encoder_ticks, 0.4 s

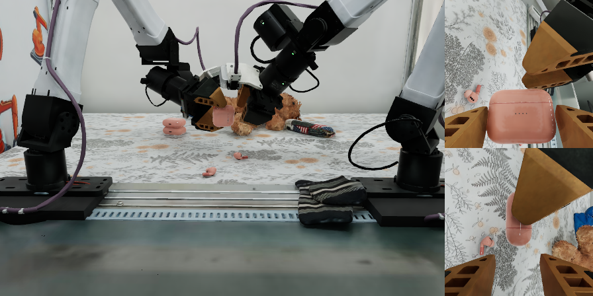R joints 55 74 34 -4 4 -56, 213 -28 111, 47 55 -68, 77 11 63, 39. L joints -27 111 65 -47 67 36, 222 23 103, -42 -83 -38, -63 -3 77, 60. Camera -617 -5 263, 96 3 -27, 3 -100 0
2674,2888,2439,2005,2092,1412,39,1744,3314,2791,1517,2806,2460,60

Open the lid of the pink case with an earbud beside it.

2694,2936,2446,2062,2112,1439,39,1744,3315,2791,1517,2806,2460,50
